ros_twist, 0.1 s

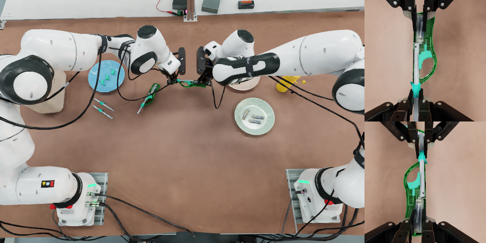R 504 -37 87, 1 42 -91, 100 -4 0, 13. L 510 90 86, -1 -24 -97, -100 2 1, 12. Camera -40 44 1050, 33 1 -95, -2 -100 -2

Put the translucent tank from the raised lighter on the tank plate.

right_twist: {linear: {x: 0.000, y: 0.000, z: 0.000}, angular: {x: 0.00, y: 0.00, z: 0.00}}
right_gripper: {position: 0.000}
left_twist: {linear: {x: 0.000, y: 0.000, z: 0.000}, angular: {x: 0.00, y: 0.00, z: 0.00}}
left_gripper: {position: 0.000}
